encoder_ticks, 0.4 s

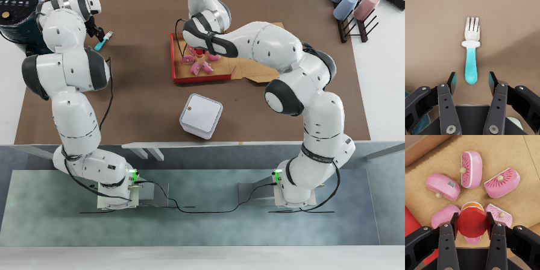R joints 37 31 0 -85 0 116 63, 555 20 89, -1 1 -100, -44 -90 0, 42. L joints -17 27 28 -100 -15 123 49, 646 523 61, -1 0 -100, -51 -86 0, 56. Camera -156 16 1131, 27 0 -96, -1 -100 0
2469,2396,2045,1075,2048,3373,2770,42,1852,2353,2361,910,1875,3453,2609,56

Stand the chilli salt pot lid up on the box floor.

2468,2409,2045,1068,2047,3396,2767,2,1855,2369,2355,899,1864,3476,2614,56
